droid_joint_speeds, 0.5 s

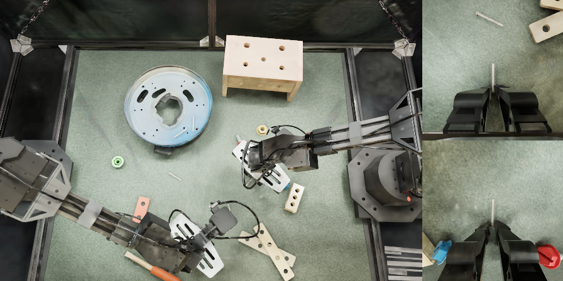R joints -2 14 30 -4 47 134, 14 -120 12, 1 -1 -100, 67 74 0, 6. L joints -26 31 3 20 53 -78, -151 16 11, 19 -20 -96, -74 -67 -1, 2. Camera -181 -7 887, 32 0 -95, 2 -100 0

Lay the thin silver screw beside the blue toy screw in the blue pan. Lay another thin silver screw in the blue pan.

[0.01, -0.22, -0.11, 0.02, 0.35, 0.00, 1.00, -0.01, -0.16, -0.10, -0.05, 0.25, 0.09, 1.00]
